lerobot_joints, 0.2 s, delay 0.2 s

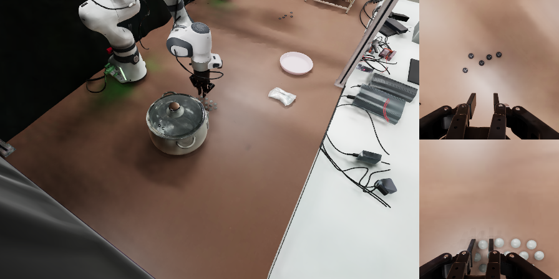R joints -17 13 22 -153 -17 164 -68, 405 -462 24, -1 0 -100, 100 -5 -1, 23. L joints 3 -8 -6 -146 -1 137 43, 444 516 179, 0 0 -100, -69 -72 0, 31. Camera 857 -1143 855, -28 47 -84, 85 52 0
{"right_j1.pos": -17.4, "right_j2.pos": 13.0, "right_j3.pos": 22.0, "right_j4.pos": -153.0, "right_j5.pos": -16.6, "right_j6.pos": 164.3, "right_j7.pos": -68.3, "right_grip.pos": 26, "left_j1.pos": 3.5, "left_j2.pos": -8.5, "left_j3.pos": -5.9, "left_j4.pos": -146.0, "left_j5.pos": -1.5, "left_j6.pos": 137.4, "left_j7.pos": 43.0, "left_grip.pos": 36}

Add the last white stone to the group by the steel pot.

{"right_j1.pos": -22.4, "right_j2.pos": -5.0, "right_j3.pos": 29.8, "right_j4.pos": -150.0, "right_j5.pos": 5.7, "right_j6.pos": 145.5, "right_j7.pos": -86.4, "right_grip.pos": 26, "left_j1.pos": 3.5, "left_j2.pos": -8.5, "left_j3.pos": -5.9, "left_j4.pos": -146.0, "left_j5.pos": -1.5, "left_j6.pos": 137.4, "left_j7.pos": 43.0, "left_grip.pos": 35}
